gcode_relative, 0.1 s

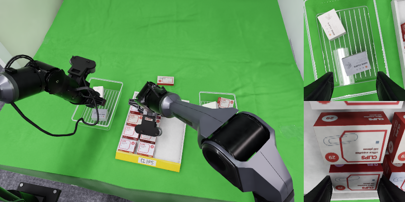R 365 5 40, 34 -2 -94, 6 100 0, 51. L 327 211 129, 34 -9 -94, -22 -97 1, 48. Camera 12 -38 689, 51 8 -85, 15 -99 0

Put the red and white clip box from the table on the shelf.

T1 G91 G1 X-0.7 Y-0.5 Z-0.8 A0.0 B0.0 C0.0 S66.1
T2 G91 G1 X0.0 Y0.0 Z0.0 A0.0 B0.0 C0.0 S49.2
